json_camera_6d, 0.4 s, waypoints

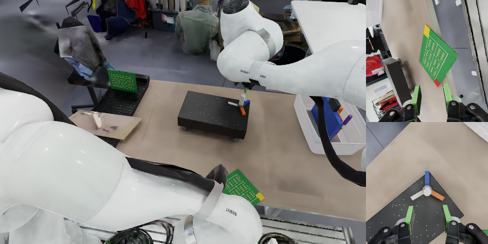R 224 -137 879, 27 46 84, 62 59 -52, 50. L 161 262 725, 29 -18 94, -26 93 26, 39. Camera 798, 0 -65 -76
{"right": {"position": [0.224, -0.137, 0.879], "rotation": [0.739, -0.661, 0.128, 0.617, 0.590, -0.520], "gripper": 0.050}, "left": {"position": [0.161, 0.262, 0.725], "rotation": [0.921, 0.318, -0.224, -0.258, 0.930, 0.261], "gripper": 0.039}}

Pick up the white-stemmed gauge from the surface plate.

{"right": {"position": [0.231, -0.125, 0.904], "rotation": [0.754, -0.648, 0.108, 0.597, 0.607, -0.524], "gripper": 0.050}, "left": {"position": [0.183, 0.287, 0.712], "rotation": [0.912, 0.314, -0.265, -0.242, 0.931, 0.273], "gripper": 0.040}}
